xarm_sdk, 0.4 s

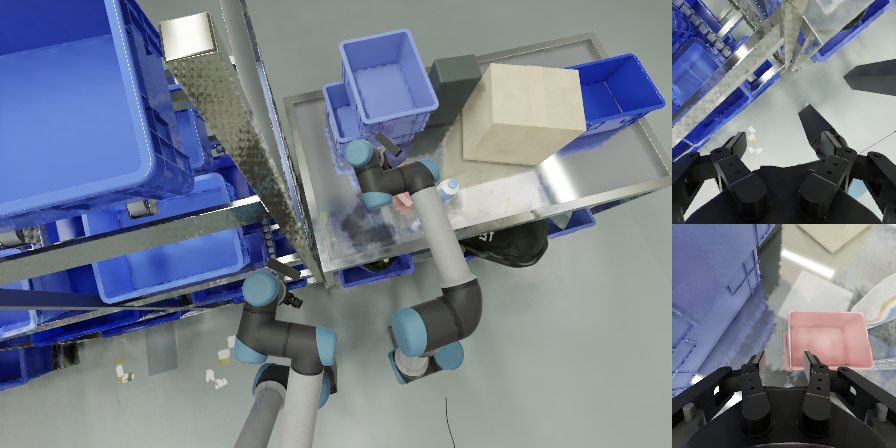R 675 -198 106, 17 -48 -86, -90 -44 7, 45. L 332 253 134, 0 1 -100, -65 -76 -1, 85. Camera 241 102 1106, 26 -7 -96, -26 -97 0
right.set_servo_cartesian([674.7, -197.6, 105.9, 175.5, -29.9, -61.6])
right.set_gripper_position(446)
left.set_servo_cartesian([331.7, 253.2, 134.0, -179.6, 0.3, -40.5])
left.set_gripper_position(849)

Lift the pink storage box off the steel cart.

right.set_servo_cartesian([676.7, -222.6, 69.1, 175.3, -30.0, -61.5])
right.set_gripper_position(386)
left.set_servo_cartesian([331.6, 253.2, 133.8, -179.6, 0.3, -40.5])
